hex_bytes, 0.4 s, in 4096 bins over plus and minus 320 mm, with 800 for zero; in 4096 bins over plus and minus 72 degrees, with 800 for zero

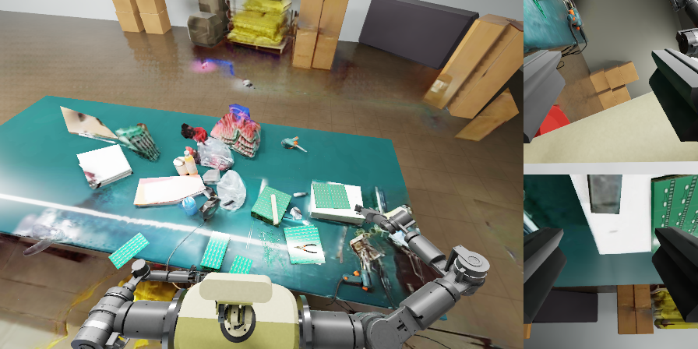R 614 1070 647, 17 69 70, -97 -1 25, 54. L -204 1116 281, 100 -6 -5, -8 -93 -36, 54. Camera 1236, 2 77 64, 100 -2 0

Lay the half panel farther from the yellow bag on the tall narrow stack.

8008008008008008004746755AB7828CB9F45DF47E
